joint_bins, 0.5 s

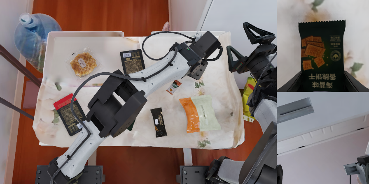R joints -27 85 33 42 -50 97, 392 -286 196, 91 40 -11, -20 19 -96, 97. L joints -49 137 111 -40 -7 -18, 381 -174 24, 36 -21 -91, -49 -87 0, 47. Camera 1 1 864, 32 1 -95, 0 -100 -1

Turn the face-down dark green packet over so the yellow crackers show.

128 128 128 128 128 128 255 128 124 128 127 128 128 195
